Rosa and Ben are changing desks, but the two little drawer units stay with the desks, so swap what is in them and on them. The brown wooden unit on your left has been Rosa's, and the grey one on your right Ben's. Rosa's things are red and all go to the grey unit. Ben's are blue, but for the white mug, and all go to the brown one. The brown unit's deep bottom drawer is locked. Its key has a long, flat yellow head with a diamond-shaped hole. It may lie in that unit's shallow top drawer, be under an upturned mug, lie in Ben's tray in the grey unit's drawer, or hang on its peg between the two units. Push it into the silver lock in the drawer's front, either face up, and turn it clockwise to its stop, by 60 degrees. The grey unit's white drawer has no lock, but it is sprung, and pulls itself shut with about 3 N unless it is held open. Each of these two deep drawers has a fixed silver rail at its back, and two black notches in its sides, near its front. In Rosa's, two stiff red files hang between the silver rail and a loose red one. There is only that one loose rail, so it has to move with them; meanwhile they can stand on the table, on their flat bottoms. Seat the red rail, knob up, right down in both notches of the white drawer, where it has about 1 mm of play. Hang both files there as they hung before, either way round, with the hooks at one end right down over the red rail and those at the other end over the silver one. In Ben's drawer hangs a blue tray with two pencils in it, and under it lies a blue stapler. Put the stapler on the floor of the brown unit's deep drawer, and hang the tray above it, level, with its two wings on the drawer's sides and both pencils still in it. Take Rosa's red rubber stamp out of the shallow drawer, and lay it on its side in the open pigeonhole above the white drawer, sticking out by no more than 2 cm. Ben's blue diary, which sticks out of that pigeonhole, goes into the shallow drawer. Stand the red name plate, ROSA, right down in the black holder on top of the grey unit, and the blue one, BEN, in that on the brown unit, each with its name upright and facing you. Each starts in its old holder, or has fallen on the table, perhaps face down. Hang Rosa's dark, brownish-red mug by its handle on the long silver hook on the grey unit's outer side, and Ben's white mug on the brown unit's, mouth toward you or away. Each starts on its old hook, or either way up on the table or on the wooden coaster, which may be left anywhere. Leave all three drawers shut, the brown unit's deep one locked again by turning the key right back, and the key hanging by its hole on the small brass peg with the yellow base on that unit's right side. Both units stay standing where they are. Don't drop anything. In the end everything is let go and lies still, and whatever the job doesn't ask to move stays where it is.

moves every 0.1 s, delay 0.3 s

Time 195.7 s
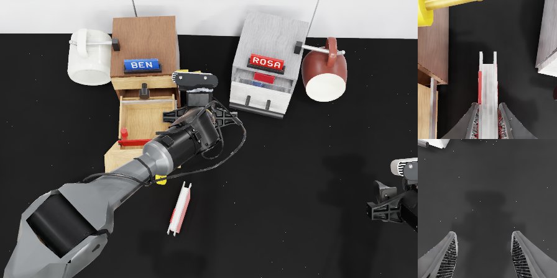C566 R576676310491576564599502512044 L496709361504581558600498497016

L499503498499501501509
L499502498
L499501499
hold
hold
